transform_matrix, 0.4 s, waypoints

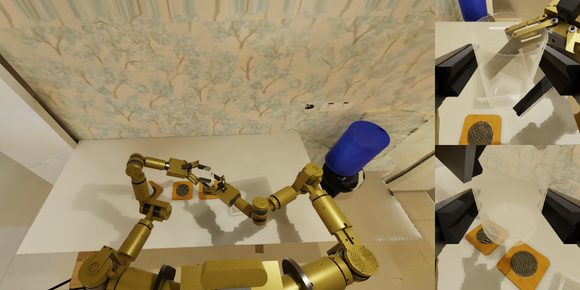R 471 80 334, 72 60 -34, 64 -77 0, 62. L 464 68 389, 0 -88 -47, -100 -1 1, 63. Camera -46 28 1281, 62 -1 -78, -4 -100 -2
right matrix: 0.262 0.641 0.722 0.471 0.216 -0.768 0.603 0.080 0.941 -0.003 -0.340 0.334; gripper: 0.062
left matrix: 0.016 -1.000 0.002 0.464 -0.471 -0.010 -0.882 0.068 0.882 0.013 -0.471 0.389; gripper: 0.063

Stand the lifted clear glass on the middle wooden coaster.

right matrix: 0.267 0.643 0.718 0.471 0.218 -0.766 0.605 0.081 0.939 -0.004 -0.345 0.334; gripper: 0.082
left matrix: 0.016 -1.000 0.002 0.464 -0.472 -0.009 -0.881 0.068 0.881 0.013 -0.472 0.389; gripper: 0.055
